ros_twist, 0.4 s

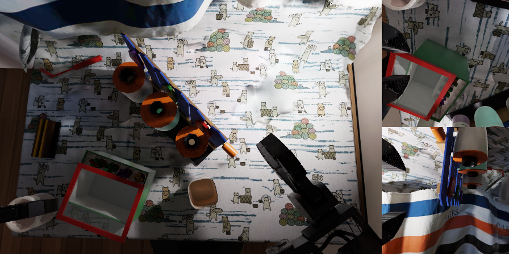R 199 -117 228, 81 58 -11, 4 15 99, 63. L 57 342 170, 6 -49 -87, 16 -86 49, 35. Camera 157 24 691, 15 2 -99, 2 -100 -1

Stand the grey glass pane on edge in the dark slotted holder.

right_twist: {linear: {x: 0.000, y: 0.000, z: 0.000}, angular: {x: 0.00, y: 0.00, z: 0.00}}
right_gripper: {position: 0.063}
left_twist: {linear: {x: -0.065, y: 0.060, z: -0.023}, angular: {x: -0.55, y: 0.00, z: 0.45}}
left_gripper: {position: 0.034}
